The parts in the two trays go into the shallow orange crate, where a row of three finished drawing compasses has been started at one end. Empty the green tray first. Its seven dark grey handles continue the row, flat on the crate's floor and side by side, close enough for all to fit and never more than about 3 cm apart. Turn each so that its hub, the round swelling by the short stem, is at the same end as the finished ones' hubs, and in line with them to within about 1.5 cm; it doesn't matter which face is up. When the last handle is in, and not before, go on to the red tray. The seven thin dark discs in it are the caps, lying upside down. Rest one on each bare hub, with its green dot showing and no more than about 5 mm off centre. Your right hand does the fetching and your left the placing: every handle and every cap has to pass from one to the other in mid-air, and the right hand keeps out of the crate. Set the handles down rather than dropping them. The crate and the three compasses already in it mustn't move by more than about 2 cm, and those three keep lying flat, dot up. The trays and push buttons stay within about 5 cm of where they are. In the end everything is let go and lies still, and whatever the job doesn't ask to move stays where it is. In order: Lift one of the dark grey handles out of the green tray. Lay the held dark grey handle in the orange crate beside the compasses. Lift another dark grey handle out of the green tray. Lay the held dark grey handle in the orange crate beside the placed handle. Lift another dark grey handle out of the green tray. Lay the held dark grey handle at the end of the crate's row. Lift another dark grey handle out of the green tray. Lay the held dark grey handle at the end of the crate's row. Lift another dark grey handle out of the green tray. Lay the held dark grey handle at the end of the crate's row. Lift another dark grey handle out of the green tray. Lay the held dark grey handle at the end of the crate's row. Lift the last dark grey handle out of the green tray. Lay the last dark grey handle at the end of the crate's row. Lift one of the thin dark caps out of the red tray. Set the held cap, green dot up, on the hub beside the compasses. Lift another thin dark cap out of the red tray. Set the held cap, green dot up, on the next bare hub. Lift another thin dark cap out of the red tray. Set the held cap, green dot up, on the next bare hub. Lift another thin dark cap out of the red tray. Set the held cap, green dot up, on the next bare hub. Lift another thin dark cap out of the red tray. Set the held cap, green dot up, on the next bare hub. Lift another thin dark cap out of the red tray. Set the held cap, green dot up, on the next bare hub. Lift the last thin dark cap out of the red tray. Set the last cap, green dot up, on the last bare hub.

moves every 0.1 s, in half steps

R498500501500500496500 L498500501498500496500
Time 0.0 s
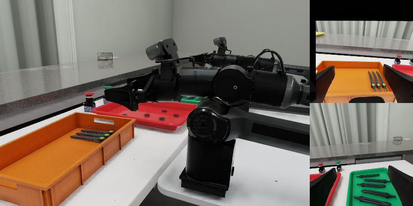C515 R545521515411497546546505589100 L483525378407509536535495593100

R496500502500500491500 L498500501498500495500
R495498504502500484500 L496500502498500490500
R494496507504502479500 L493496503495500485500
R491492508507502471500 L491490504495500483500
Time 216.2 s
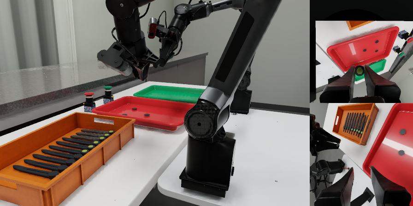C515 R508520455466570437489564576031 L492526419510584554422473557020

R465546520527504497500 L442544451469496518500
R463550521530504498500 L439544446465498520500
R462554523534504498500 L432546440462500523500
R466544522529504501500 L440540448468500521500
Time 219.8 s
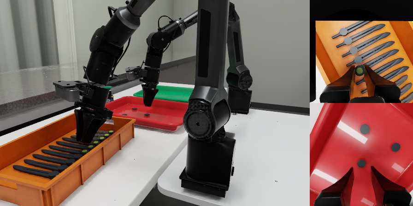C515 R496559464486599497485500599031 L459559384474594476433500574020

hold
hold
hold
R502510499 L497506493
R502520499 L493512488
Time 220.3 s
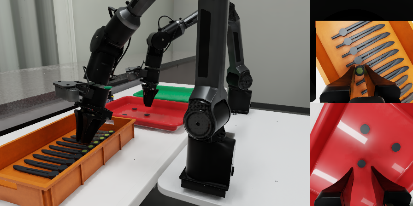C515 R496559464485599497485501599031 L459559384473593477433499574020

R502528499 L489518485
R500536500 L488522483
R501538502 L489522485
R503538501 L490522487
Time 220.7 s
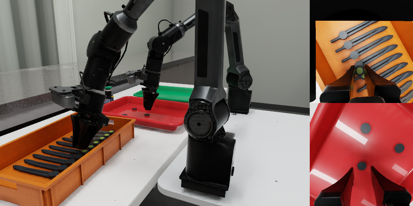C515 R496563464484599497485501599031 L457562381473593477433499574020

R503530501 L494516492
R500526500 L496516495
R500526500 L498516496
R503524501 L499514498
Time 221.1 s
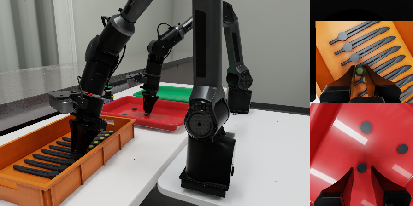C515 R496565464484599497485501599031 L457564380473593477434499575020

R503524501 L499514498
R503524501 L499514498
R503524501 L500512500
R503522501 L502510499
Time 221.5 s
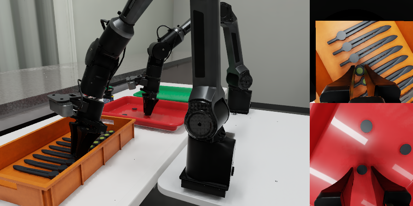C515 R496567464484599497485501599031 L457566380473593477434499575020

R503518501 L502508499
R503514501 L501506497
R503512501 L501504497
R503512501
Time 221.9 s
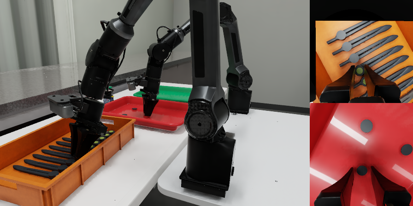C515 R496568464484599497485501599031 L457566380473593477434499575020

R503512501
R503510501
R503508501499500498483 L502502499499498498514
R503508501499500498483 L500502500499500498506
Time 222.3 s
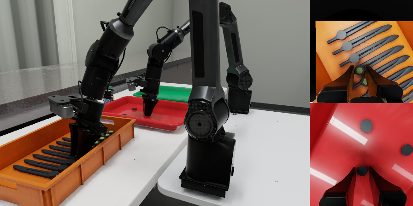C515 R496568464484599497485500599021 L457567380473593476433500575027

R503508501499502498491
R504506500498502496495
R504506500498502496495
R504506500499500498495
R503506501501500497505
R503506501
R503506501
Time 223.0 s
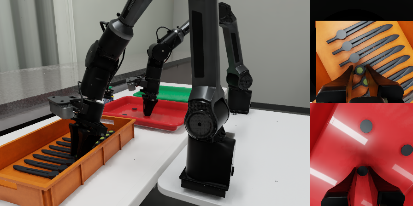C515 R496568464484599497485501599020 L457567380473593476433500574026

R503504501
R503506501
R503506501
R503506501
R503504501
R503506501
R503506501
R503506501
R503504501
R503504501
R503506501
R503492501499502498500 L500482500
R504478500 L500466500
R504460494489502500500 L502438504504498500500
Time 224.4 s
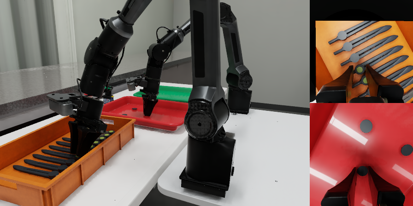C515 R496568464485599497486501599020 L457564380474594476433501574026

R505442487481504502500 L503418507511496500500
R505416481470506507500 L517410523524494494500
R500394476464508513500 L529412537535494489500
R503384477459508516500 L543424553541496484500
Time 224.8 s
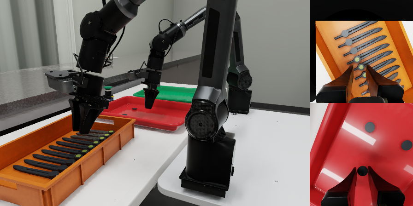C515 R497559461483597483491516598020 L460550384479597487430494571026

R508384474459506516500 L550432563545498483500
R514390477458504514500 L551442567545500483506
R515392478459504516500 L550446570544500485506
R512416482468502512500 L536462556535500489500
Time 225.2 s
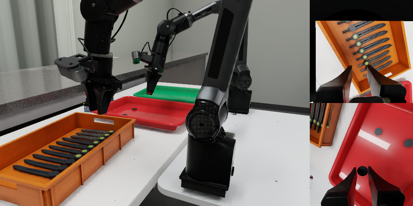C515 R499545459476590464493535593020 L468541393490599508428488569031

R514416483469502514500 L534462557535498489500
R516410482464504513500 L538460562538498488500
R514420483471502513500 L532466554533498490500
R516416482467502514500 L536462558535498489500
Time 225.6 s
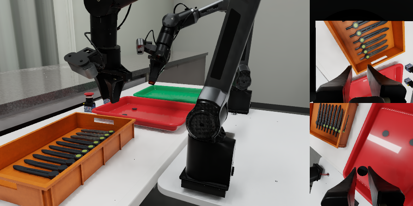C515 R501536457471583452494548588020 L475536400497597523428482567031

R520412480464502513500 L542458565538496488500
R519422483468502512500 L534466557535496489500
R522416480464502513500 L537464560537496486500
R526410480463502514500 L546462565540496482500
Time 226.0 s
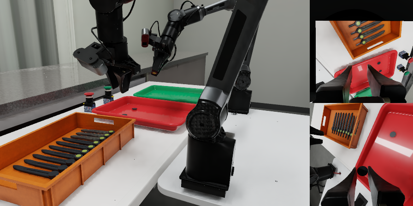C515 R503527457465574442494560580020 L480531407502593538427476564031

R522420480466500513500 L539468555535496485500
R523414479463500516500 L544462561538494481500
R529408476459500516500 L549454568543494479500
R534396472453500518500 L558444577550494476500
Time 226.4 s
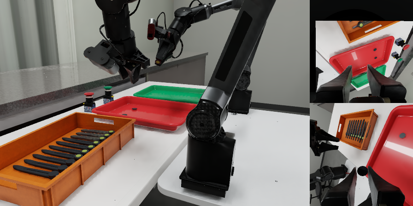C515 R507517456458561433492571570020 L487525414508584553424471558031

R536390469451500522500 L562438582552496475500
R535392465449500522500 L562432582553498472500
R533392461449498522500 L561428580553496472500
R531396456449498522500 L560424576554496470500
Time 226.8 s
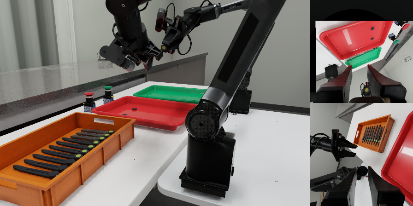C515 R511505453451542424487583554020 L496517424516569571421466551031

R529398452447496523500 L561420574556496469500
R521408449450494520500 L555416570556496469500
R515418450453494518500 L550414563554496468500
R509434461465494515500 L530430548541494473500
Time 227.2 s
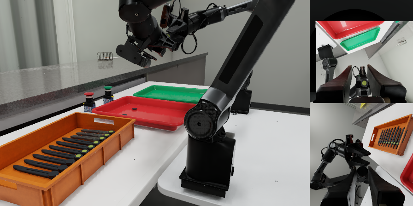C515 R514497447448523418481591537020 L505507432524549584418464545031

R507446475474496511500 L525434542537494475500
R506454484482496508500 L521438537535494476500
R508458488484494507500 L522438536535494476500
R510460487484494509500 L516442532533494477500
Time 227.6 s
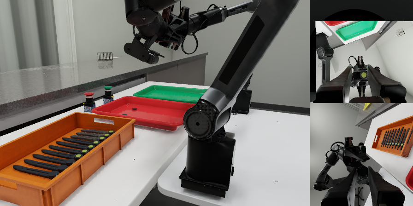C515 R513496446447520417480592535020 L510502436527537589416463541031

R510460487486492508500 L512448527529494476500
R510460487486492508500 L508452523525494478500
R510464487487492506500 L505454522523494479500
R509470490492494506500 L504456520523496479500
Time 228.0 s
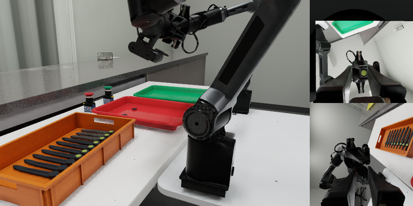C515 R514493445448515416478593530020 L512498438528529591415463538031

R506480493495496504500 L504456518523496479500
R503490497 L505458517522496480500
R501496497 L505460515521496478500
L502464514517496479500
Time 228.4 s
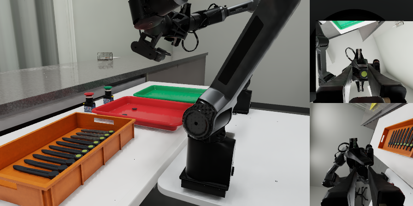C515 R514491444449513415476593528020 L513496440529524593414463536031

L497468512516494482500
L496470511514494483500
L495472509512496484500
L495470509512496484500
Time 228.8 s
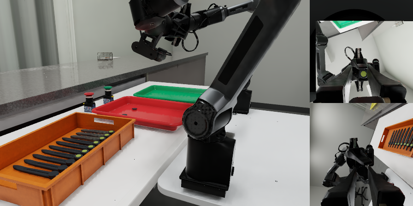C515 R514491444449513415476593528020 L513496440529523593414464535031

L495470509512496484500
L497474508511496486500
L499478507510498487500
L498486505507498490500
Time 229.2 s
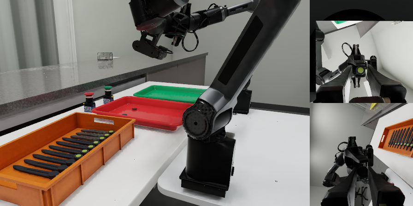C515 R514491444449513415476593528020 L513493441528517594412466532031

L499492503504500494500
hold
hold
hold
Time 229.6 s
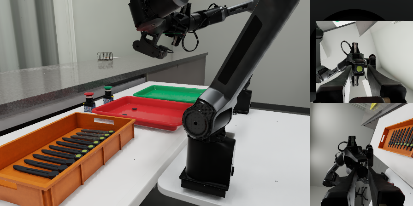C515 R514491444449513415476593528020 L513492441528516595411467532031

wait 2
L501500502
L501500506
L502498510
L501496513
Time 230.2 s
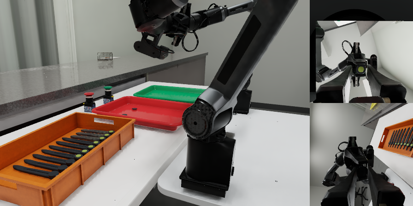C515 R514491444449513415476593528020 L514492442530516594411468533031

L499496512
L497494512
L496492511
L496490511
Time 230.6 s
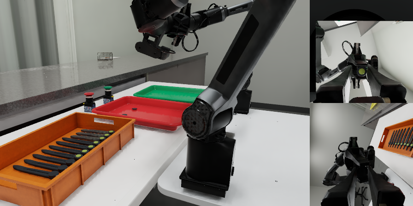C515 R514491444449513415476593528020 L515493443530516594411469534031

L495490509
L494490507
L493492505
L495492504
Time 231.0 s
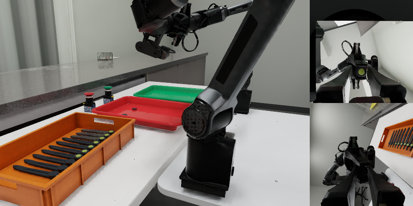C515 R514491444449513415476593528020 L515493444530516594411469533031

L495492504
L495492504
L496492502
L498494501
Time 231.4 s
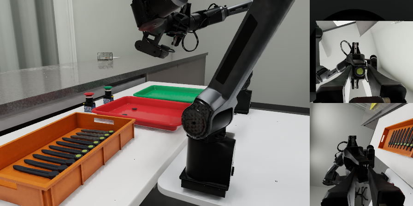C515 R514491444449513415476593528020 L514492444529516594411468532031

L500498500501498502483
L500498500500498500483
L500498500500500500491
L499498498500500500495
